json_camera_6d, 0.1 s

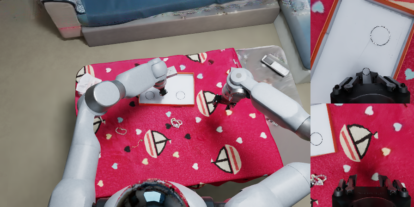R 306 20 1187, 2 34 94, 98 18 -8, 49. L 42 -54 1365, 13 29 95, 35 88 -32, 18. Camera 1292, -2 -34 -94
{"right": {"position": [0.306, 0.020, 1.187], "rotation": [0.194, -0.923, 0.332, 0.981, 0.177, -0.081], "gripper": 0.049}, "left": {"position": [0.042, -0.054, 1.365], "rotation": [0.926, -0.378, -0.014, 0.354, 0.880, -0.318], "gripper": 0.018}}

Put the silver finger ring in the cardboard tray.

{"right": {"position": [0.306, 0.020, 1.187], "rotation": [0.194, -0.923, 0.331, 0.981, 0.176, -0.083], "gripper": 0.050}, "left": {"position": [0.044, -0.052, 1.371], "rotation": [0.926, -0.378, -0.014, 0.354, 0.879, -0.320], "gripper": 0.000}}
